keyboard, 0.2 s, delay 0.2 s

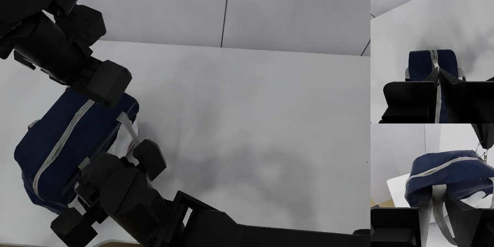R -156 491 246, -70 33 63, 67 -2 74, 16. L -158 425 378, 19 93 32, 86 0 -51, 1. Camera 673, 0 82 57, 100 0 0

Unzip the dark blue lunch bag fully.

R> d1 x16 L> a15 r1 s24 i2 l1 x1
